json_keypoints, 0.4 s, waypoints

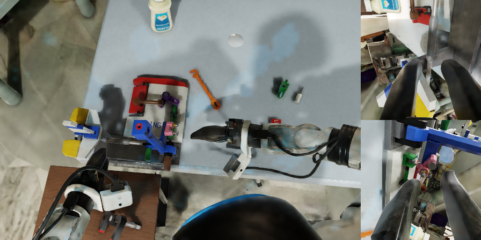R 276 -70 83, 47 81 -35, -2 41 91, 30. L 289 142 94, 76 -43 -48, -43 22 -88, 19. Camera 111 33 661, 33 -11 -94, -32 -95 0
{"right": {"points": [219.7, -166.9, 125.2, 277.0, -80.2, 60.1, 275.8, -59.7, 105.7]}, "left": {"points": [197.3, 193.6, 151.8, 280.6, 146.4, 76.8, 297.5, 137.9, 111.2]}}

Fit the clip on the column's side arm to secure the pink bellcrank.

{"right": {"points": [185.4, -194.9, 142.9, 246.4, -132.6, 56.6, 268.2, -115.9, 98.7]}, "left": {"points": [197.3, 193.6, 151.7, 280.4, 146.3, 76.6, 297.5, 137.7, 111.4]}}
